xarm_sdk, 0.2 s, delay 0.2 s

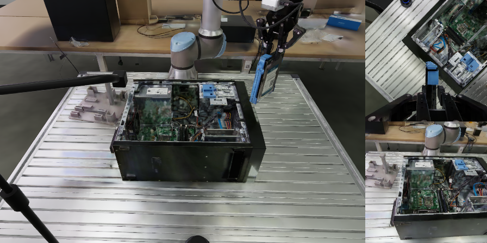R 435 274 373, 0 0 -100, -71 -71 0, 26. Camera 1095 35 688, -75 -2 -67, -3 100 0
arm.set_servo_cartesian([435.2, 274.3, 372.8, 180.0, 0.0, -45.0])
arm.set_gripper_position(253)

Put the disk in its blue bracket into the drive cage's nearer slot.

arm.set_servo_cartesian([513.4, 179.7, 370.4, 180.0, 0.0, -76.5])
arm.set_gripper_position(0)
